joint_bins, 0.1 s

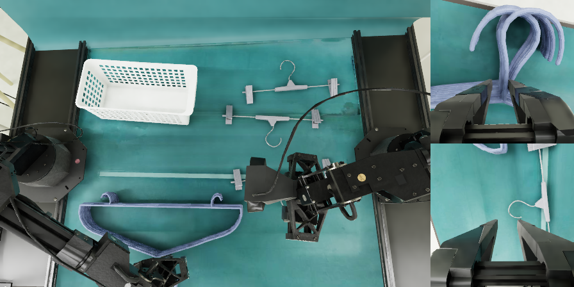R joints 19 -7 17 0 70 24, -110 -133 206, -5 16 -99, 99 -10 -7, 17. L joints -38 19 11 -2 59 40, -262 146 67, -3 1 -100, -22 98 2, 15. Camera -144 5 799, 26 1 -97, 0 -100 -1

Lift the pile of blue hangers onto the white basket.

128 128 128 128 128 128 76 128 128 128 128 128 128 68
